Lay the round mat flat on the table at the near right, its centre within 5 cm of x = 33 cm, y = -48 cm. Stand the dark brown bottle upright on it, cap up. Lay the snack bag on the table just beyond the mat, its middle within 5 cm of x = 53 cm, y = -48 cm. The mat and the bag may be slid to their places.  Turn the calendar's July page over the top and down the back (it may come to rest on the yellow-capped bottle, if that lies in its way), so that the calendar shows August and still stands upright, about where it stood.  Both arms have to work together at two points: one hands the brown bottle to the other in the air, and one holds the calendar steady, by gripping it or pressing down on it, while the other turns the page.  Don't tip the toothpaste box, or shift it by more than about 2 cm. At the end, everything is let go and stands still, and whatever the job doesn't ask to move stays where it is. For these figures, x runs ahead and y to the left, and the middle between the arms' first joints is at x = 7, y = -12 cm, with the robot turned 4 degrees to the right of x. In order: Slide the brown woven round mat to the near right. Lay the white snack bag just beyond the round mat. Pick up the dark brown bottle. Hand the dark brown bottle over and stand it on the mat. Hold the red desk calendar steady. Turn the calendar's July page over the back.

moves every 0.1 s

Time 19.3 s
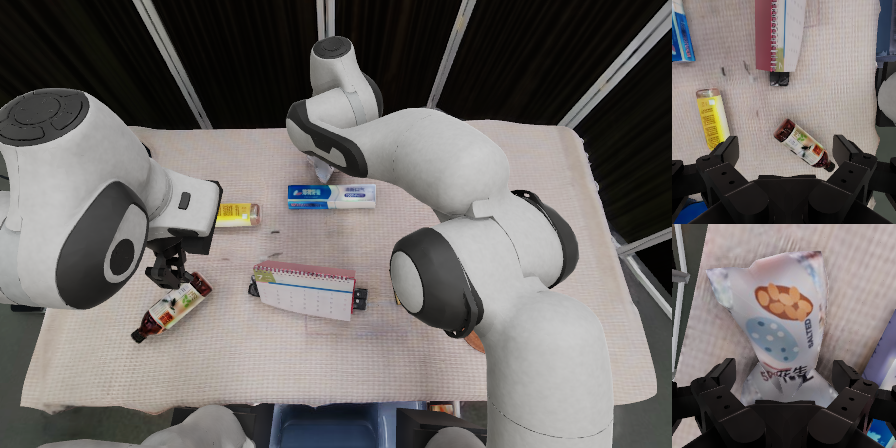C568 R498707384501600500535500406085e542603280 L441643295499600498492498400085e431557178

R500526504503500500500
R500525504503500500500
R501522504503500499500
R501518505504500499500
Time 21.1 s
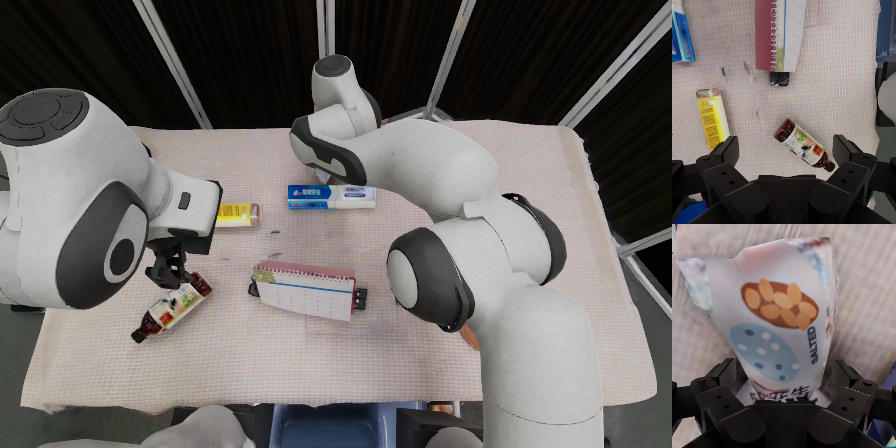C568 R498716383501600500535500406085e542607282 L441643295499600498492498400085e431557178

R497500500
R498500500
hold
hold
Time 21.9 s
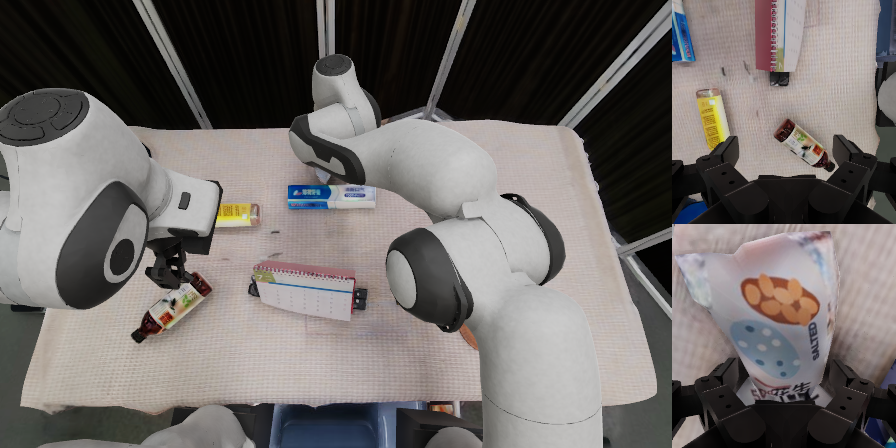C568 R497716383499600499535500406076e541607282 L441643295499600498492498400085e431557178

R501499500501500499460
R501499500500500499460
R501500499500500499460
R501500499500500500460
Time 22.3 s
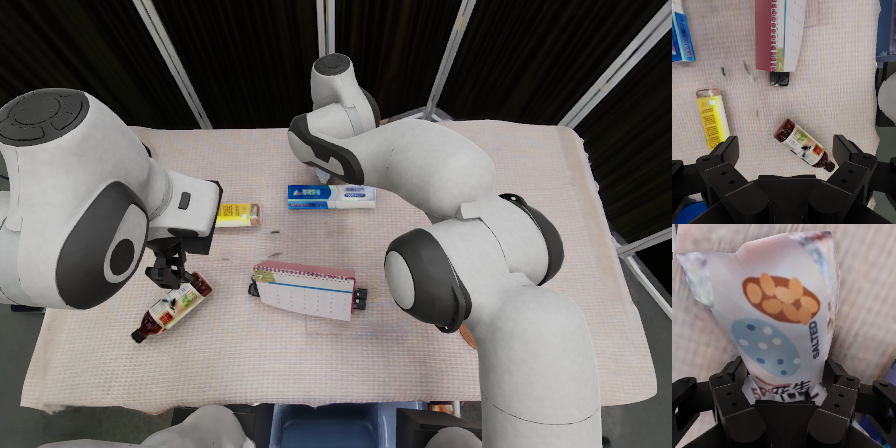C568 R497716383500600500535500406066e541607282 L441643295499600498492498400085e431557178

R501490500500500500460
R502481500
R505457498
R507435495
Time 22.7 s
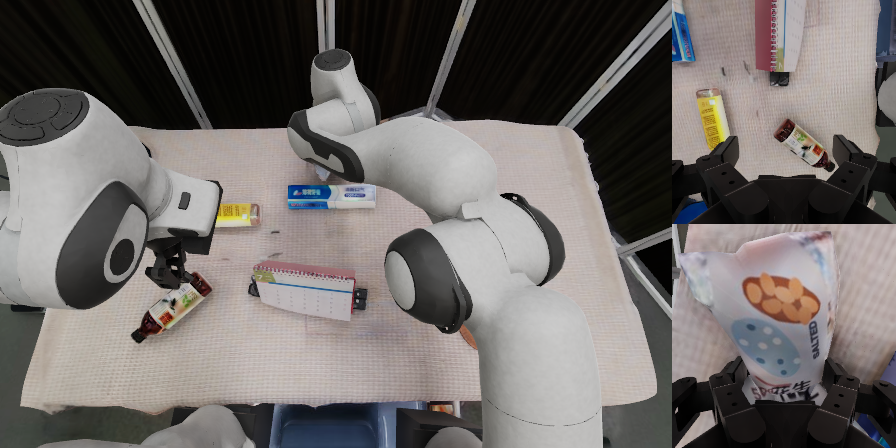C568 R497712384500600500535500406066e541605281 L441643295499600498492498400085e431557178

R526429480501503499490
R544431466502506499490
R565453448502509499490
R579474435502512499490
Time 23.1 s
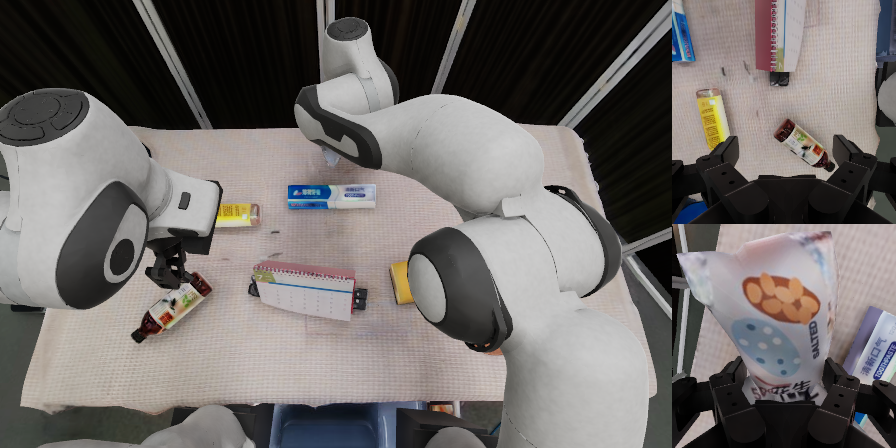C568 R506694381500600502531502405066e546590275 L441643295499600498492498400085e431557178

R584494428502514500490
R584505423502515500490
R581513422502517500490
R577517424503518500490
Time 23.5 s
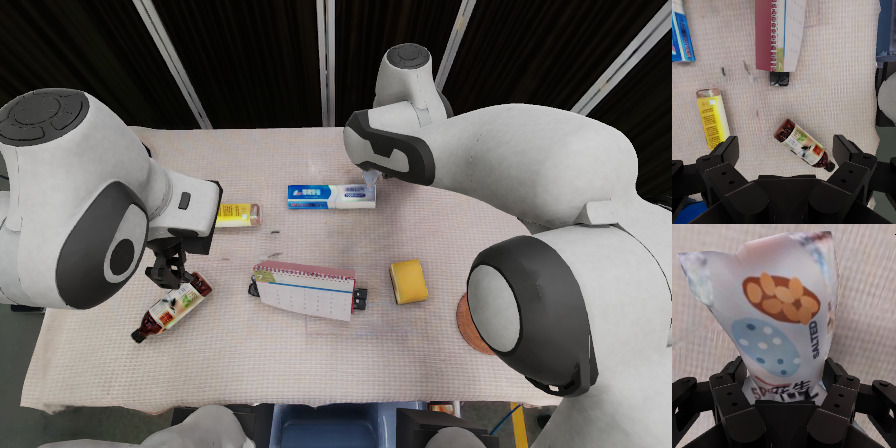C568 R531697367500600502518502402066e556576266 L441643295499600498492498400085e431557178

R574516426503519500490
R573515427503519500490
R573508429502521500490 L494509498499495500500
R573502430501522500490 L488518496499491499500
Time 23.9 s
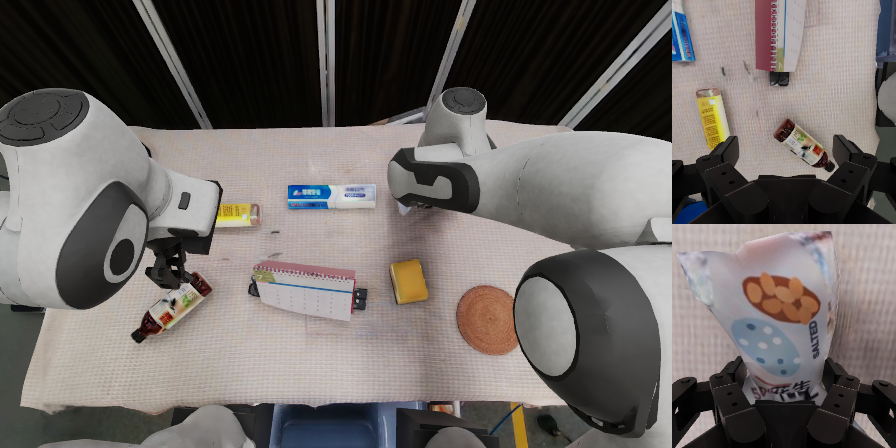C568 R553703351500600501501501400066e562568258 L441643295499600498493498400085e432557179

R572493431500524500490 L474540491497480499500
R572486432500524500490 L462559488496471498500
R566487436501524500490 L452575485494464497500
R560491440501523499490 L448582483493460497500
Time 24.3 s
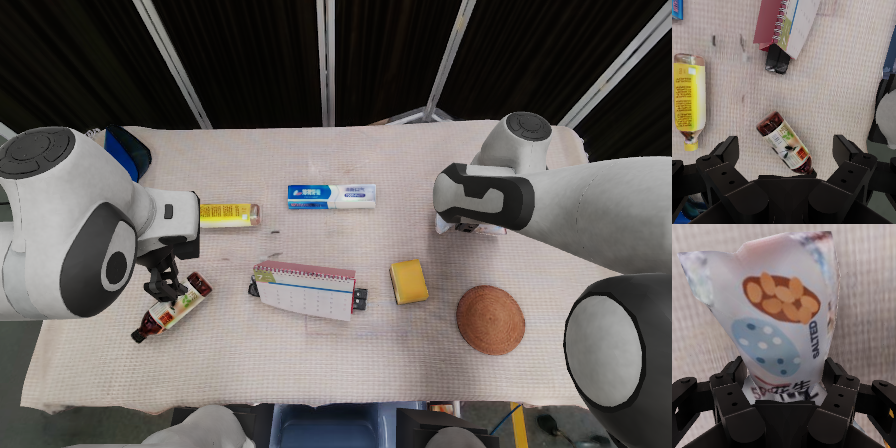C568 R576703336499600498479498402065e567563251 L430658291502600494520494402085e434556182

R539510453502516499490 L449583483493460497500
R521528465502510499490 L450582485493460497500
R504534477502506500490 L457572487494464498500
R496536485502504500490 L462564490494468498500
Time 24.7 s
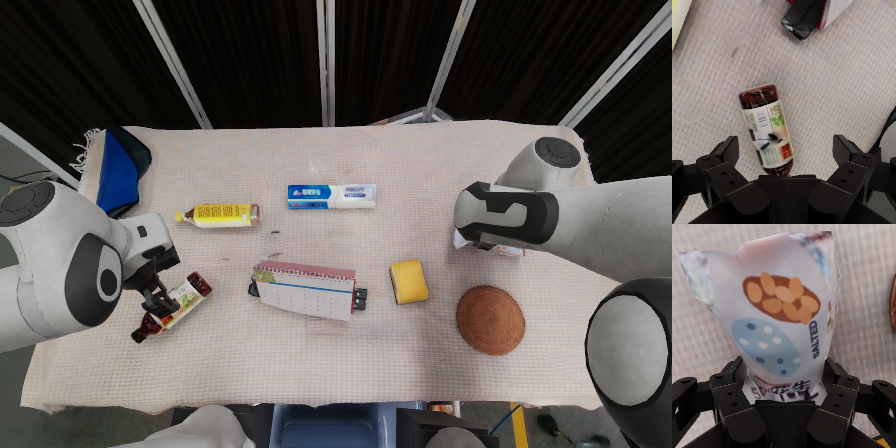C568 R585707328500600498470498404065e570562249 L417677287507599491551489415085e436551194

R495530490502503500490 L473549493495476499500
R496524492502503500490 L480537496496481499500
R497515494502503499490 L489524499498488499500
R498508495502503499490 L494513502499492499500
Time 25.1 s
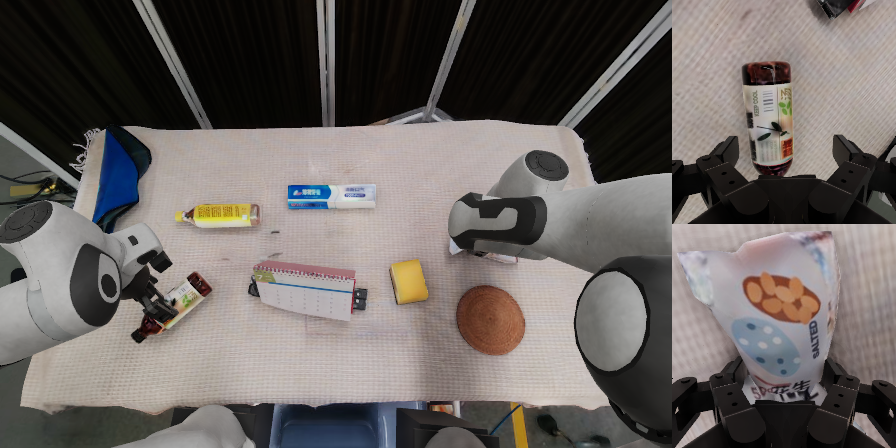C568 R584715327499600498470498405065e571565254 L410690284510599488567484427085e433549208

R498503496502503499490 L497506503500495499500
R498501496502503499490 L498503504500496500500
R498501496502502499490 L498502504500497500500
R498501496502502499490 L498503503
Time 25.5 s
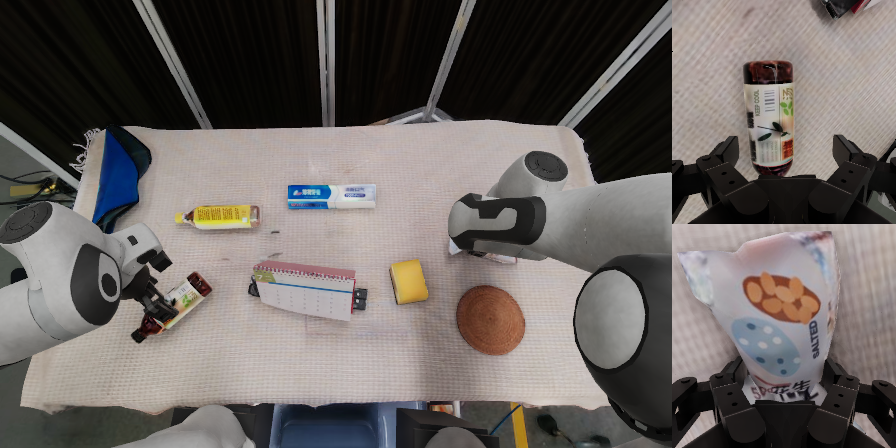C568 R584715327499600498469498405065e571566254 L410690284511599488568484428085e433549209

R498501496502502499490 L498503503
R498501496502502499490 L498503503
R498501496502502499490 L498503503
R498501495 L498503503
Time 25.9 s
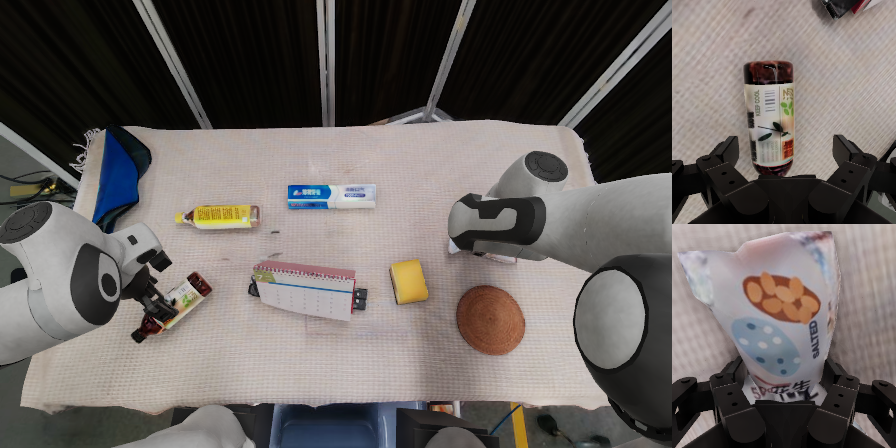C568 R584715327499600499468499405065e571566254 L410690284511599488568484428085e433549209

R498501494 L498503503
R499501494 L498503502
R499500496 L499503502
R500498497 L499502501
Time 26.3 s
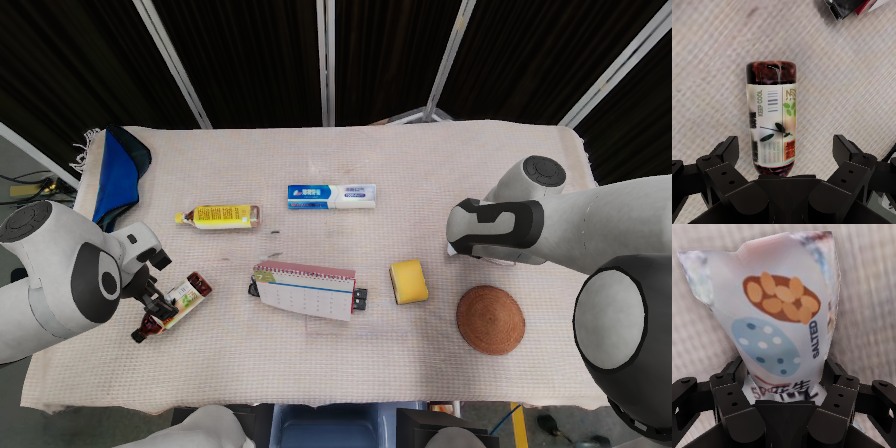C568 R584716326500600500467500405065e571566254 L410691285511599488569484429085e433549210

R500498497
R500498497
R500498497
R500498497
R500498497
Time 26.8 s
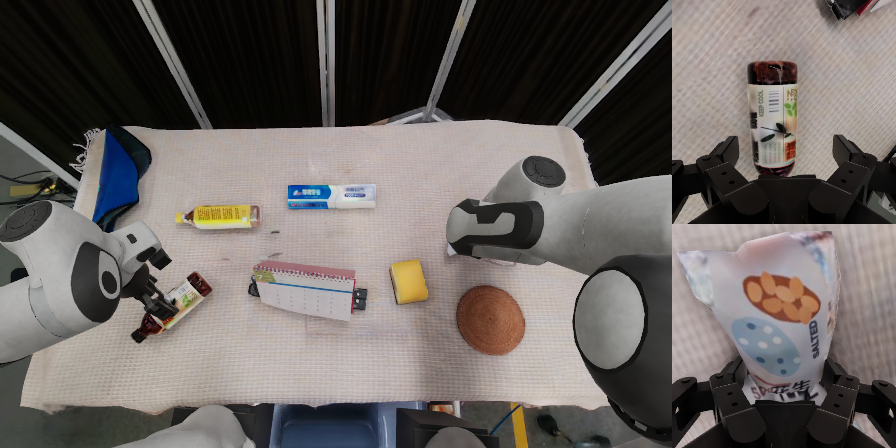C568 R584716326500600500467500405065e571566254 L409691285511599488569484430085e432549211

R500498497
R500498498
R500498499
hold
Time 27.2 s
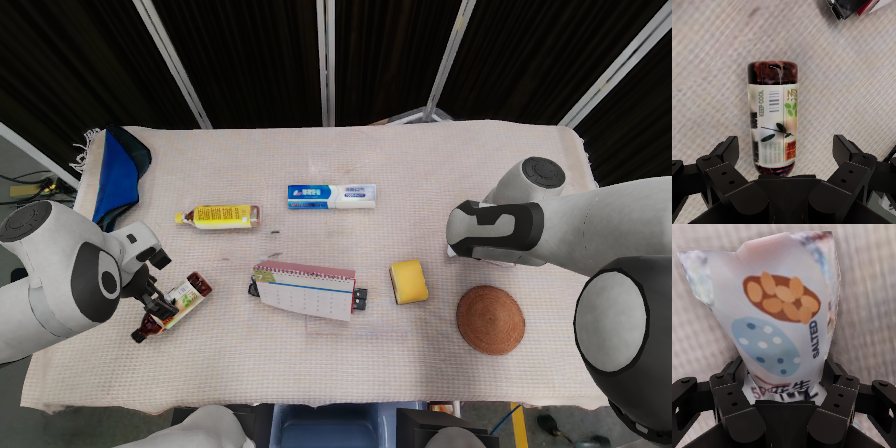C568 R584716325500600500468500405065e571565254 L409691285511599488569484430085e432549211

hold
hold
hold
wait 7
L502510501500502500500
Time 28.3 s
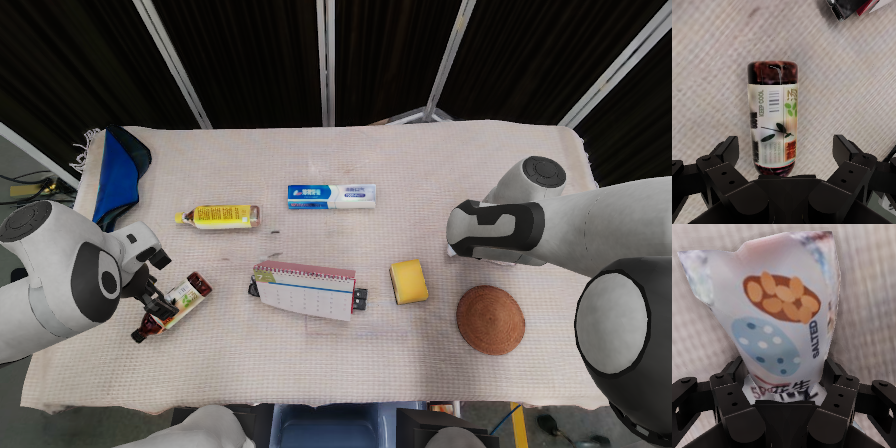C568 R584715326500600500468500405065e571565253 L409691285511599489569484430085e432549212

L503520502501504499500
R500501499500500500520 L502534503500504499500
R500501499500500500520 L501544502499504499500
R500492499500500500520 L500548501498504500500
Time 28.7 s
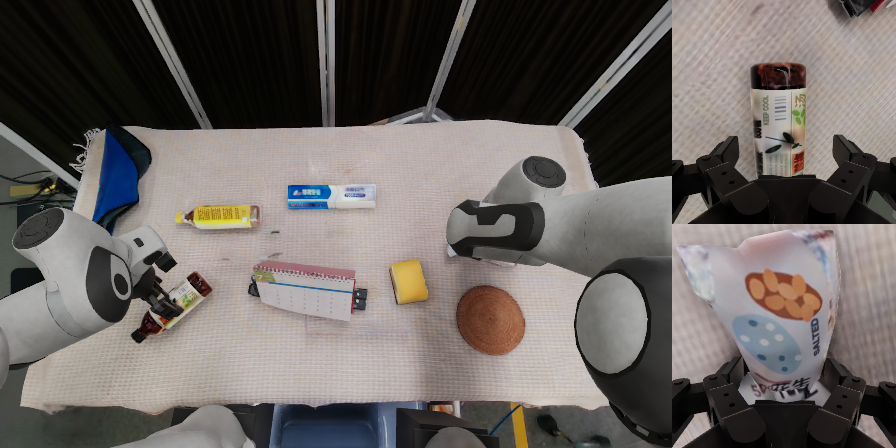C568 R584715326500600500468500405076e571565253 L409699286511599490569485429085e430549220

R500484499500500500513 L499547500498504500500
R500464499 L500539501499503500500
R500446498 L501530502499503500500
R492436498 L501518503500503500500
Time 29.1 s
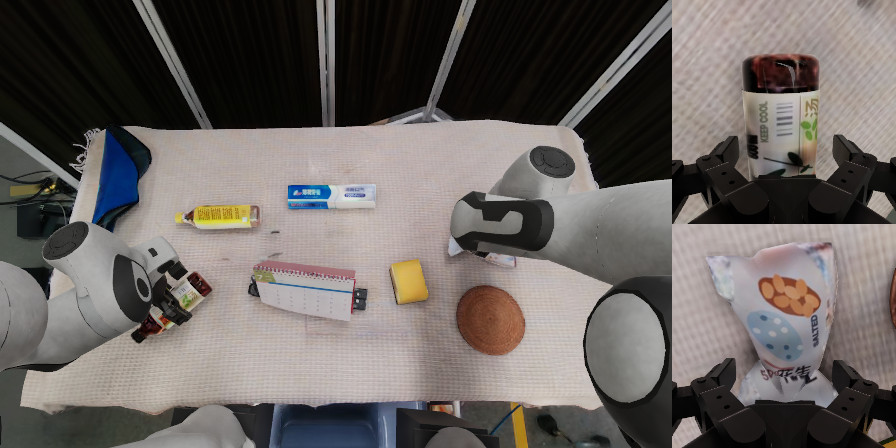C568 R585706327501600500468500405085e569561248 L409710285511599488569484429085e427551234

R484433497 L501509504500503500500
R473446497 L500502503500502499460
R464461496 L499498503500500499460
R466478496 L499498502501500499460
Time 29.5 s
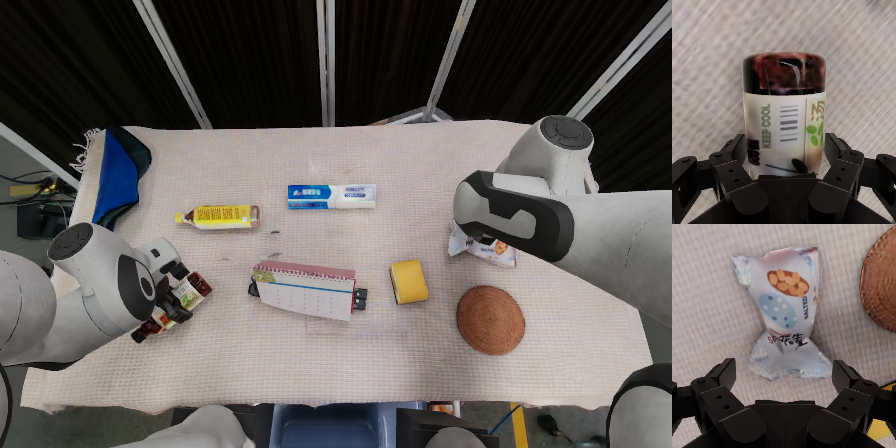C568 R579689328502600501468501405085e565555236 L409711285511599488569484430066e427552238

R470489496 L499498501500500499460
R480497496 L499498501500501499460
R488500497499501503500 L500498501500502499460
R493501497 L500498501500502499460
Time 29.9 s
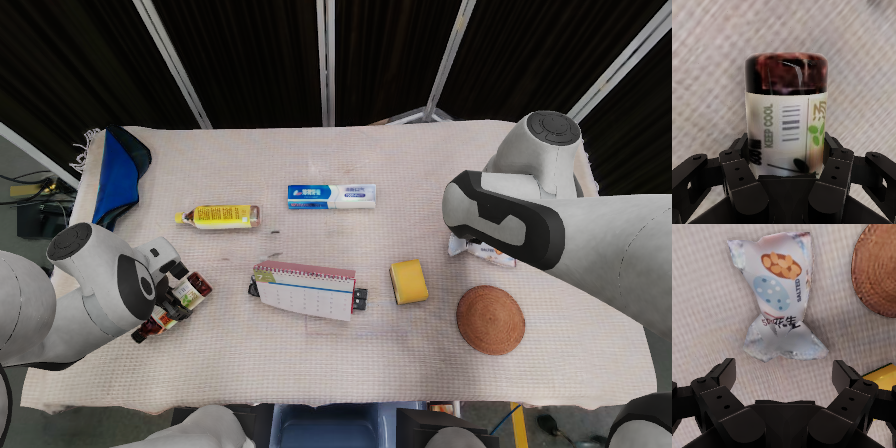C568 R574687327502600501469501405085e563554234 L409711285511599488570484430059e427552238

R494501498 L500498501500502499460
R494501498
R494501498
R494501498
R494501499
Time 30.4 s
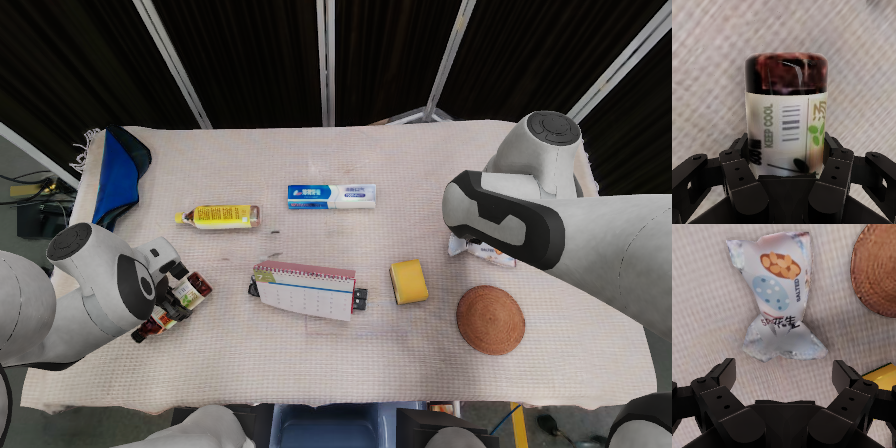C568 R574687327502600500468501405085e563554234 L409711285511599489569484429059e427552238

R494501499
R495501499
R495501499
R495501499
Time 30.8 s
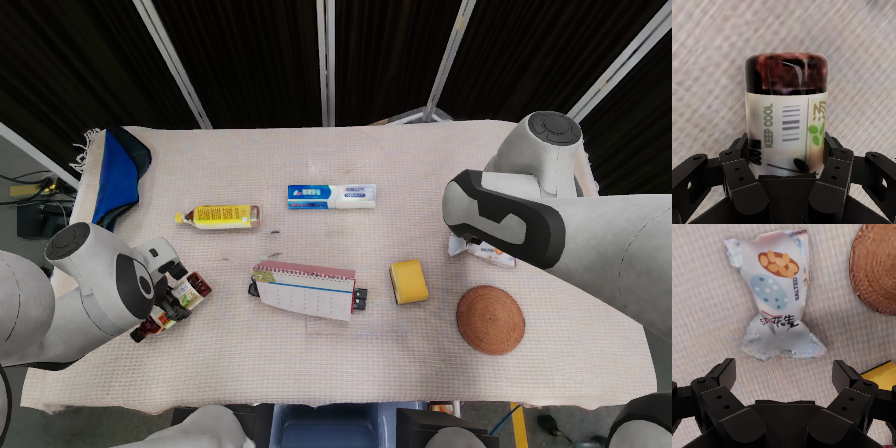C568 R574687327501600500467501405085e563554234 L409711285511599488568484429059e427552238

R495501499
R496500499
R496500500
R497500500
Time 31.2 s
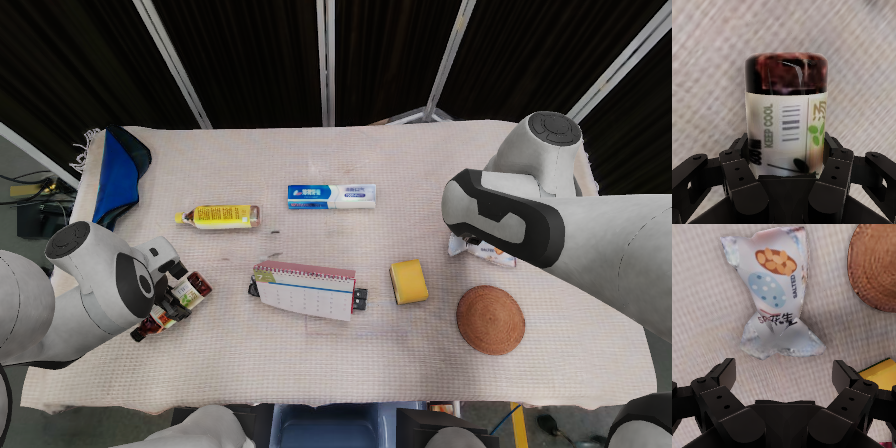C568 R573688327500600500466500406085e563554234 L409711285511599488568484428059e427552238

hold
hold
hold
R494491498500494500500 L500489500
R489483496500490500500 L500478500
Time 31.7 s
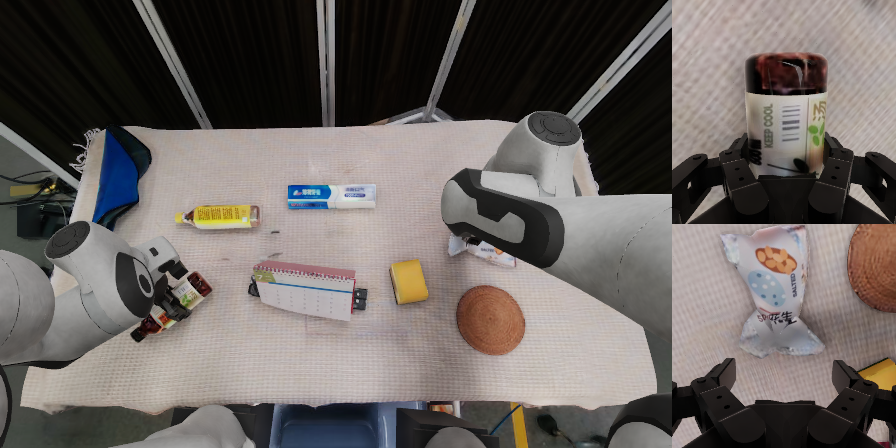C568 R573687327500600500469500405085e563553233 L409711285512599488568483429059e427552236

R477462491500480500500 L507455506499498500490
R468444487500471500500 L513434512498498501490
R460429483501464500500 L529428526490494500490
R457420481501461500500 L542430537483491500490
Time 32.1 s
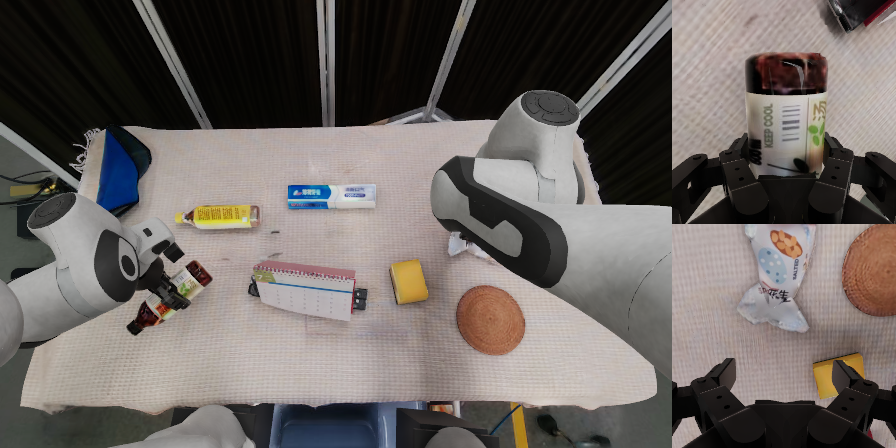C568 R563673324500600498497498400085e559551222 L415696289516597482569476432059e430549225

R456418479502459500484 L554441547477489500490
R457419479502457500484 L559455554474488501490
R457420480501457500479 L563467557472487500490
R458422481501457500488 L564475558470487499490
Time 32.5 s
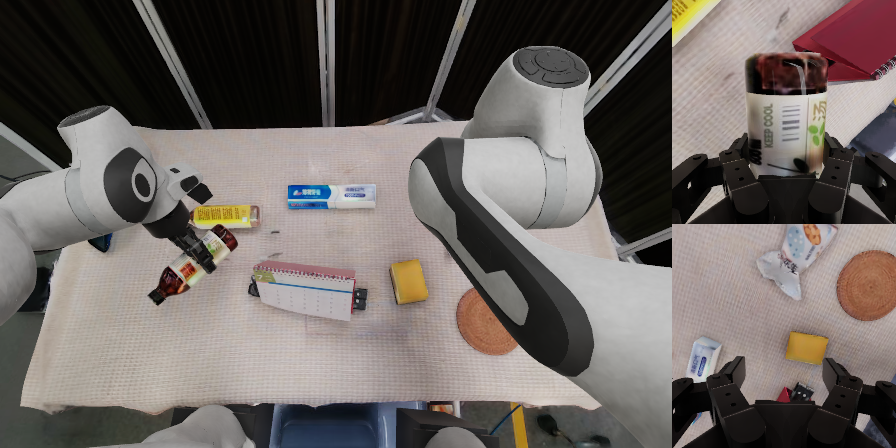C568 R549649317500600499539499408065e556549204 L434677302521590463575460447059e433550229

R459425482501458500491 L568483552467485498490
R460428481501459500500 L572486546465483498490
R466438483500465500500 L577491532461477499490
R471446486500470500500 L580494521459472500490
